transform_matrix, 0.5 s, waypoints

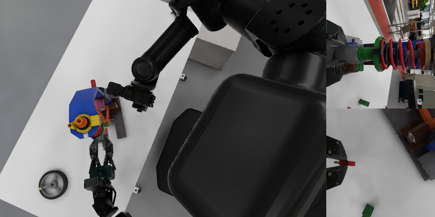R 300 -123 58, 1 -8 -100, 7 -99 8, 10. L 402 88 135, 52 -80 -30, -84 -54 -2, 26. Camera 161 16 958, 7 -16 -98, -93 -38 0
right matrix: 0.998 0.066 0.011 0.300 0.066 -0.994 -0.084 -0.123 0.005 0.085 -0.996 0.058; gripper: 0.010
left matrix: 0.141 -0.843 0.519 0.402 -0.261 -0.537 -0.802 0.088 0.955 -0.022 -0.296 0.135; gripper: 0.026

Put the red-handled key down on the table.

right matrix: 0.998 0.066 0.012 0.302 0.067 -0.993 -0.092 -0.122 0.006 0.093 -0.996 0.047; gripper: 0.000
left matrix: 0.140 -0.843 0.519 0.402 -0.260 -0.537 -0.803 0.089 0.955 -0.022 -0.295 0.135; gripper: 0.000
